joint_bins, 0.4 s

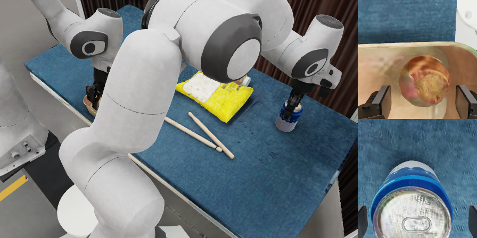R joints -6 29 -7 -108 4 135 21, 616 -386 97, -2 0 -100, -99 -15 2, 85. L joints -9 -3 -12 -164 -11 144 35, 255 142 46, -31 0 -95, -95 0 31, 55. Camera -134 -541 889, 47 40 -78, 65 -76 0

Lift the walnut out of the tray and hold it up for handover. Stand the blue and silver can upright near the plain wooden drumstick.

128 128 128 127 128 129 128 255 128 130 128 128 128 130 128 165
